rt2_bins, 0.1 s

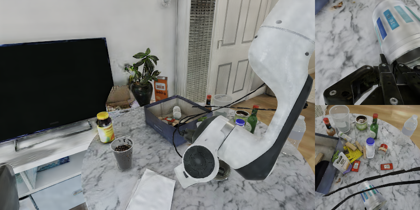R 496 131 60, 26 -65 -72, -94 -35 -2, 8. Camera 268 608 587, 65 -62 -45, -70 -71 -2

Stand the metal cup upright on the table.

0 129 123 134 142 132 125 254
